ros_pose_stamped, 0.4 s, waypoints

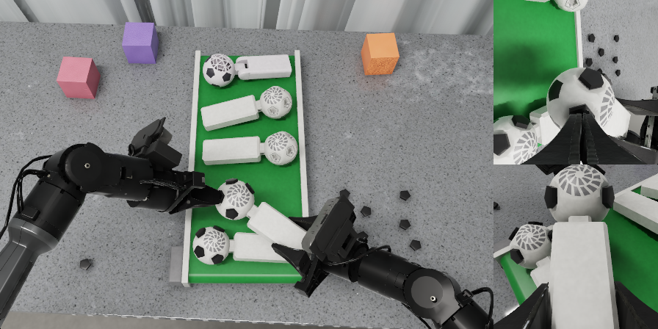R 213 -53 133, 43 75 -50, 85 -53 -6, 44. L 259 69 176, 14 -75 -65, -4 -66 75, 3. Camera -1 0 850, 42 2 -91, 3 -100 -1
right_pose: {position: {x: 0.2133, y: -0.0527, z: 0.1326}, orientation: {x: -0.765, y: -0.409, z: -0.422, w: 0.263}}
right_gripper: {position: 0.0439}
left_pose: {position: {x: 0.2590, y: 0.0691, z: 0.1760}, orientation: {x: 0.908, y: 0.010, z: 0.074, w: 0.412}}
left_gripper: {position: 0.0029}

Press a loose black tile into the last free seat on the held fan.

right_pose: {position: {x: 0.2133, y: -0.0529, z: 0.1322}, orientation: {x: -0.765, y: -0.409, z: -0.422, w: 0.263}}
right_gripper: {position: 0.0000}
left_pose: {position: {x: 0.2607, y: 0.0610, z: 0.1693}, orientation: {x: 0.910, y: 0.004, z: 0.065, w: 0.410}}
left_gripper: {position: 0.0013}
